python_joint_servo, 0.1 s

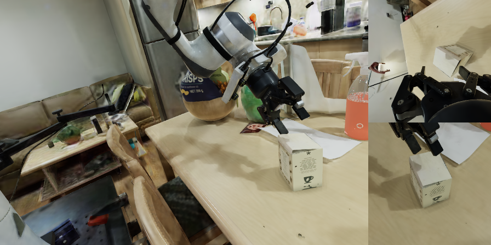R joints 0 42 9 -94 -54 109 46, 634 -75 144, -9 -71 -70, 10 70 -71, 88. Camera 229 -387 416, 35 85 -39, 86 -46 -23
arm.servo_j([0.004, 0.740, 0.164, -1.642, -0.944, 1.898, 0.798])
arm.gripper.move(0.088)

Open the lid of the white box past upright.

arm.servo_j([0.004, 0.740, 0.164, -1.657, -0.945, 1.905, 0.808])
